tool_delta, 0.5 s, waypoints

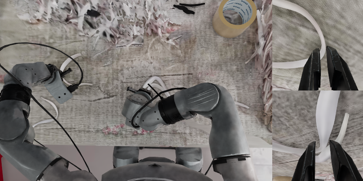R -29 687 75, 14 94 30, -93 1 38, 18. L -326 691 141, -10 98 16, -86 0 -51, 7. Camera 704, -9 99 13, 100 9 0

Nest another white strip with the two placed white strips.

R491499477500500500499 L499499473500502501493
